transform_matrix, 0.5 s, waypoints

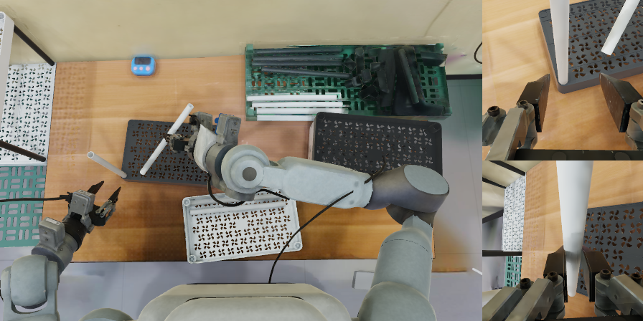R 423 180 179, 41 64 -65, 9 -74 -67, 14. L 306 333 128, 72 -26 -65, -34 -94 0, 45. Camera 154 3 1104, 22 0 -98, -1 -100 0
right matrix: 0.908 0.088 0.409 0.423 -0.216 -0.740 0.637 0.180 0.359 -0.667 -0.653 0.179; gripper: 0.014
left matrix: 0.611 -0.336 0.717 0.306 -0.215 -0.942 -0.258 0.333 0.762 0.004 -0.647 0.128; gripper: 0.045

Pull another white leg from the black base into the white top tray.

right matrix: 0.837 -0.398 0.376 0.341 -0.544 -0.532 0.649 0.095 -0.058 -0.748 -0.662 0.133; gripper: 0.000
left matrix: 0.600 -0.335 0.726 0.318 -0.218 -0.942 -0.254 0.343 0.769 -0.006 -0.639 0.145; gripper: 0.050
